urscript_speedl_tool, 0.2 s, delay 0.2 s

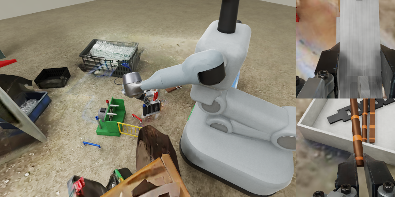R 145 991 1170, -75 66 0, 0 1 100, 8. L 26 982 900, 53 82 21, 37 0 -93, 29. Camera 1090, 0 71 70, 100 0 0

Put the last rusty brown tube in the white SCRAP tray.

speedl(in_tool([0.039, 0.012, 0.046, -0.06, -0.01, 0.04]), a=5) # right
rq_move(255) # right
speedl(in_tool([0.000, 0.000, 0.000, 0.00, 0.00, 0.00]), a=5) # left
rq_move(255) # left
